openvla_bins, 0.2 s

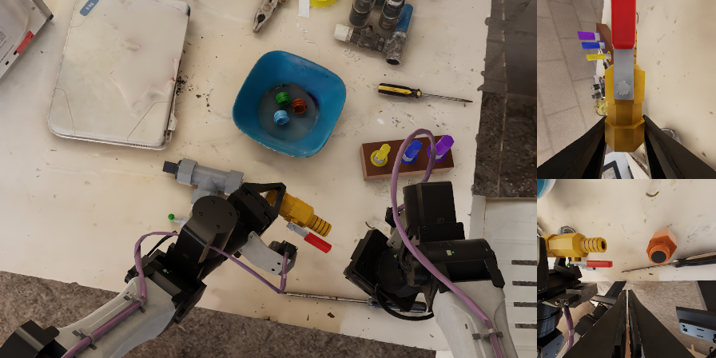R 120 133 861, -46 17 87, 74 62 27, 2. L 5 28 916, 60 -45 66, -40 54 74, 40. Camera 990, 0 -24 -97

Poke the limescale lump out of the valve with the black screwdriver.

137 133 131 117 132 149 3 138 110 118 114 138 125 0
